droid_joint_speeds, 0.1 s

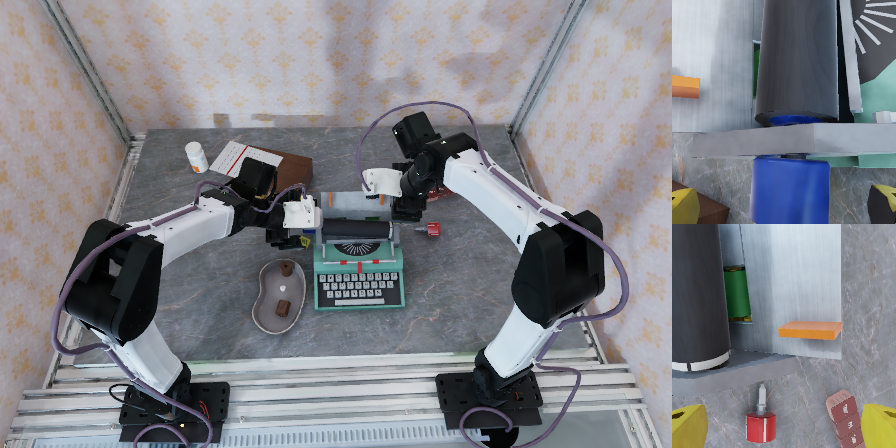R joints 22 97 84 -54 0 -65, 367 -153 171, 35 15 -92, 94 -7 34, 66. L joints -23 97 61 -17 26 64, 347 53 116, 29 -63 -72, -92 2 -39, 69. Camera -161 14 866, 56 -3 -83, -4 -100 1

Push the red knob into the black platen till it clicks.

[-0.46, 0.15, 0.13, -0.18, -0.25, -0.24, 0.18, -0.28, 0.17, 0.52, -0.59, -0.49, -0.21, 0.33]
